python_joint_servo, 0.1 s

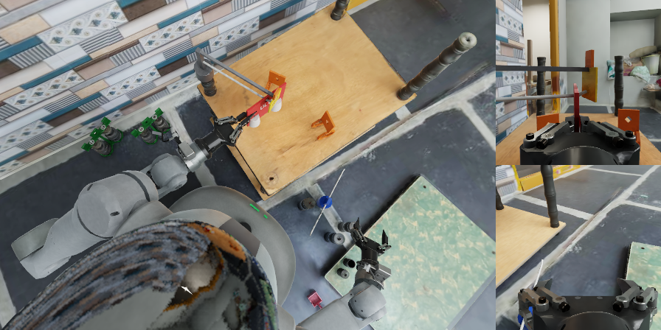R joints -83 80 54 107 -2 -27 -39, 427 -328 240, 79 23 -57, 26 -97 -2, 97. L joints 113 -70 -37 -139 -17 -5 -1, 378 209 516, 98 -18 0, -18 -98 0, 6. Camera 128 8 1257, 16 14 -98, 67 -75 0
right.servo_j([-1.448, 1.390, 0.938, 1.861, -0.043, -0.471, -0.686])
right.gripper.move(0.097)
left.servo_j([1.967, -1.223, -0.646, -2.421, -0.292, -0.084, -0.011])
left.gripper.move(0.006)

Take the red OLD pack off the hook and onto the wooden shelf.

left.servo_j([1.930, -1.238, -0.584, -2.435, -0.243, -0.045, -0.043])
left.gripper.move(0.000)
